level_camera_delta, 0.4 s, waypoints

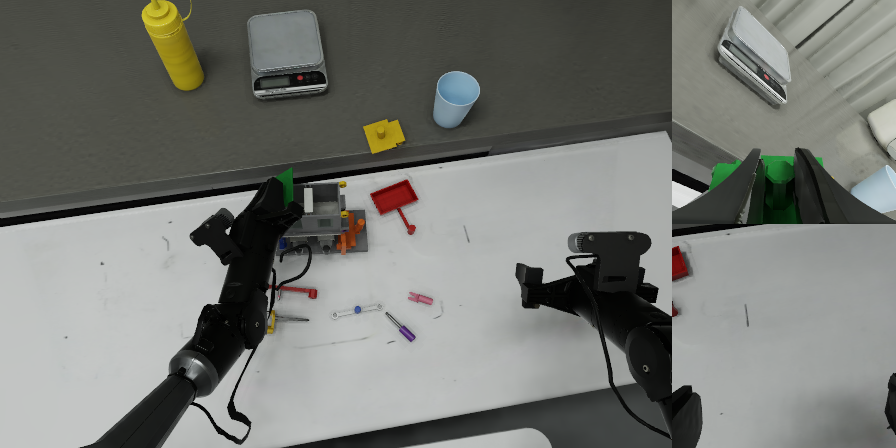R 315 594 174, 0 80 61, 100 0 0, 98. L -99 592 302, 13 18 97, 71 -71 4, 14. Camera 794, 0 92 38, 100 0 0

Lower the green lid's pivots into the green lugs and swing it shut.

R500499500500500500501 L499503501500500500486
